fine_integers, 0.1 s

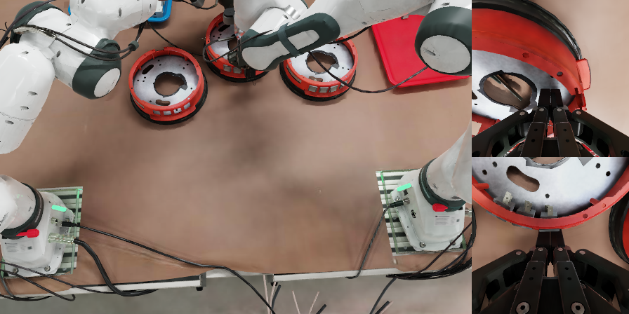R 385 -71 66, 1 0 -100, 11 -99 0, 0. L 568 -73 48, -11 -39 -92, 94 -33 3, 0. Camera -249 8 1085, 34 -2 -94, -7 -100 0
38527,-7138,6565,31343,1771,104,31,56850,-7253,4752,23217,16436,-4646,37

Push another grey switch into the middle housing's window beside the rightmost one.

38714,-6867,6354,31345,1913,56,0,55938,-6492,1991,23430,16462,-4811,10
